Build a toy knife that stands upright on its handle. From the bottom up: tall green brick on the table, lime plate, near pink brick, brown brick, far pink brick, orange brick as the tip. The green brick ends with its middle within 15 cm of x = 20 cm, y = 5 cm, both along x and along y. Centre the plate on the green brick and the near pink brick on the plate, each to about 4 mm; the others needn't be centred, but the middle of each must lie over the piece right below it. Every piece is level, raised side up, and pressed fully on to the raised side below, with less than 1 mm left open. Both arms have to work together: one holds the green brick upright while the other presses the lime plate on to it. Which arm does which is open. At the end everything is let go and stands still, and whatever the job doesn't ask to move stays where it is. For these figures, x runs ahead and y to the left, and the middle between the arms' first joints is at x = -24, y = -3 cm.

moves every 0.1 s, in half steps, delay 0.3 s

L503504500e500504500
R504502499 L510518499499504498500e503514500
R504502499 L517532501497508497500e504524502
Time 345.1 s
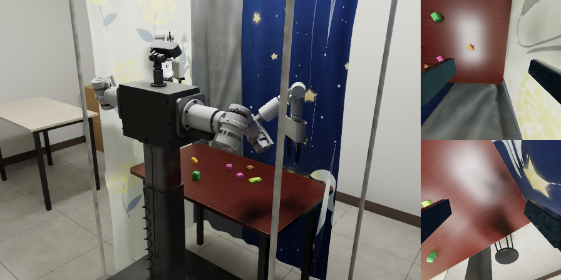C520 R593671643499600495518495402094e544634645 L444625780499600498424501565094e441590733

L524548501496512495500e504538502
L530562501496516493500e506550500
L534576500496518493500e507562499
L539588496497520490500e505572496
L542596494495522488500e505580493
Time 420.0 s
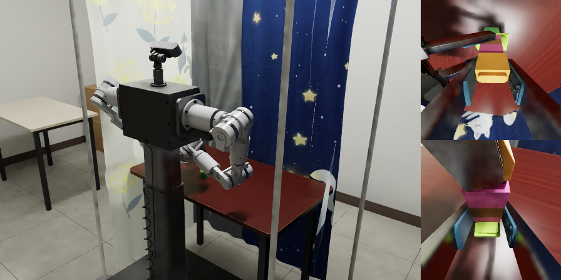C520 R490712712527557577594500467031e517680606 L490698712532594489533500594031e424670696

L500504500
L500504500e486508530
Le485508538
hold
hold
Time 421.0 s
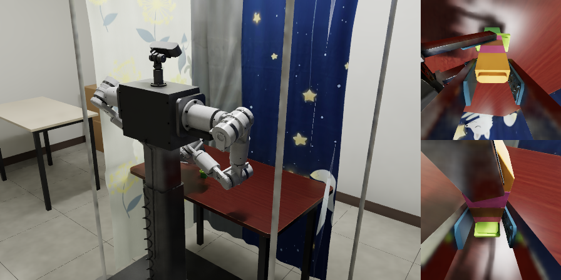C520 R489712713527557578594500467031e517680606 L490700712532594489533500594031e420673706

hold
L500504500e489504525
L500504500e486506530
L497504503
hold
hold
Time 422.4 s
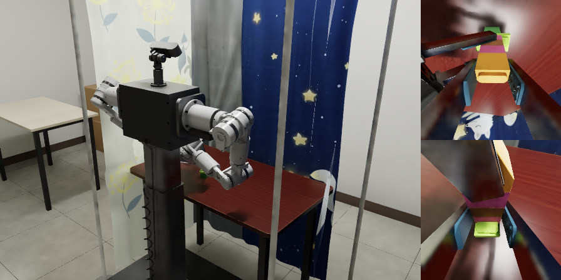C520 R489712712527557577594500467033e517680606 L490700712533594489533500594032e419673710

hold
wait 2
R498492491 L497488500
R498492491 L497488500
R499498496 L498496501
hold
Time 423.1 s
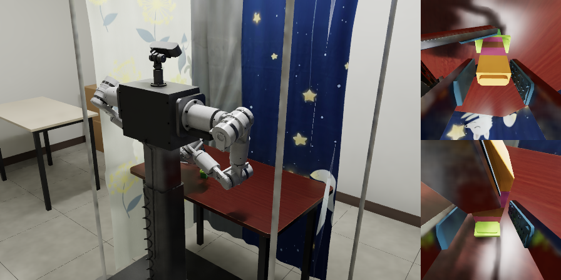C520 R489712712527557578594500467052e517680606 L489700712532594489533500594043e418673711

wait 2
R496498493496498501500 L498490501
R494496484491496502500 L496484501
R493496482490496503500 L496482501
R494498484493496504500 L496484501e501492526
R494496487493496504500 L497484503e499492533
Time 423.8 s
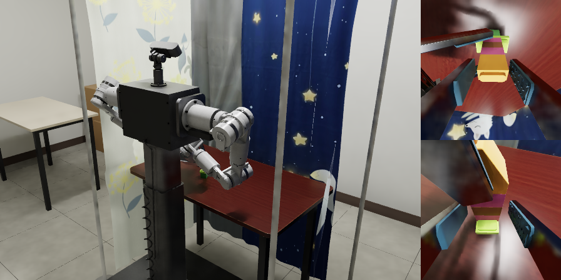C520 R489710711526558577595500468052e517680606 L488698713532594489533500594043e419672712

R496498485494498502500 L495486504
R497498490496498501500 L497490503
R496498493496498501500 L498492501
R496498493494498502500 L497492500
R498498491494498502500 L497490500e496494527
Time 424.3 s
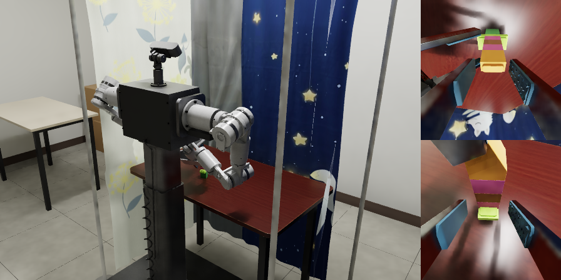C520 R487710706522564573596500471052e518680606 L487694713532594489533500594043e420671716

R498496491e510494512 L498492501e494492534
R496498493496498501500e512492514 L498492504
R498498494 L498494501
R498498494 L498494501
R498498494497498500500 L498494501e497494521
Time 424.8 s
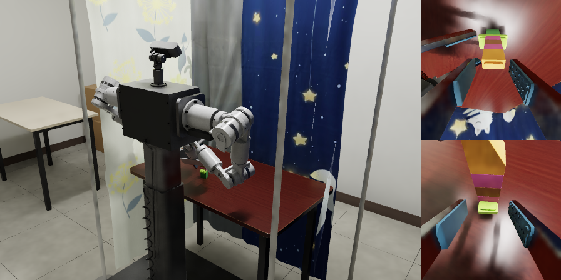C520 R486710704520568570596500472052e519679607 L487692713532594489533500594043e420669720

R499498496 L498496501e495494525
R497500497497500503500 L498496501
R496500495e510492512 L498496501
R498498494497498500500e512492514 L498496501
R499498496 L498494501
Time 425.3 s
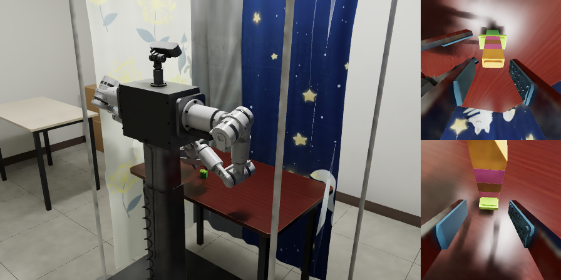C520 R486709702519570569596500473052e520679608 L486690713532594489533500594043e420668724

R499498496498498501500 L499494498e497492524
R499498496497500503500 L499496498e495492528
R497500497 L500496503
R497500497497498500500 L498496501
R498498494e512492514 L498496501
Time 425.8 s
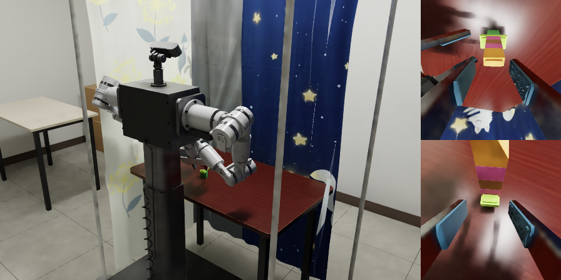C520 R485709701518572568597500475052e522678610 L486689713532594489533500594043e420667726

Re512492511
Le498496513
Le498496513
hold
hold
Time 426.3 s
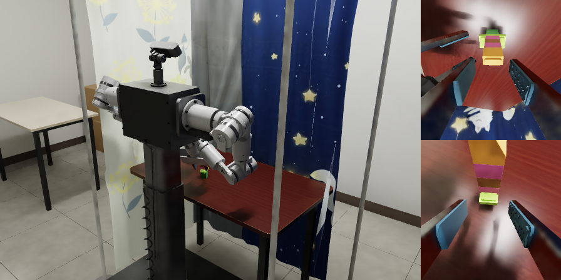C520 R486709700517573566597500475052e523677611 L486689713532594489533500594043e420666728

hold
hold
hold
hold
hold
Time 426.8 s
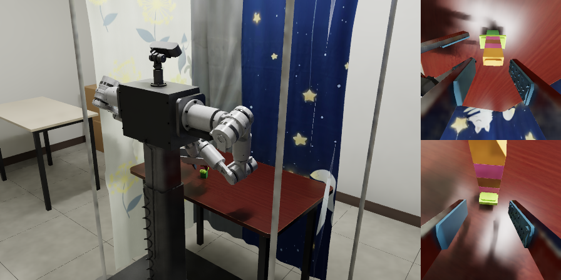C520 R486709700517573566597500475052e523677611 L485689713532594489533500594043e419666729

hold
hold
hold
hold
hold
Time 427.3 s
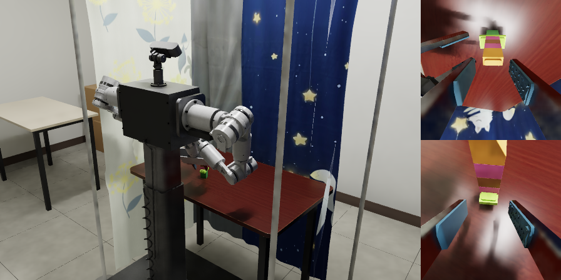C520 R486709700517573566597500475052e523677611 L486688713532594489533500594043e419665729

hold
hold
hold
hold
hold
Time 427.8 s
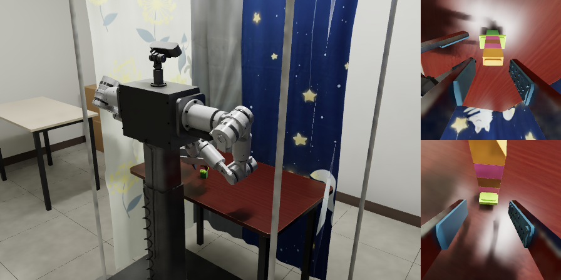C520 R486709700517573566597500475052e523677611 L486688713532594489533500594043e419665729

done
